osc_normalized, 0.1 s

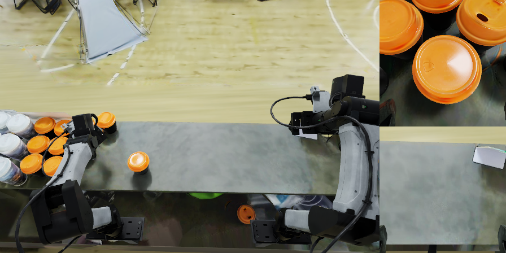R 270 -353 304, 46 0 -89, 1 -100 1, 98. L 299 464 126, 42 52 -74, 77 -64 -1, 97. Camera -134 10 890, 56 3 -83, 2 -100 -2

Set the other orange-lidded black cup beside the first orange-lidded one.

[0.000, 0.000, 0.000, 0.000, 0.000, 0.000, -1.00, -0.005, -0.005, -0.002, 0.000, 0.000, 0.000, -1.00]
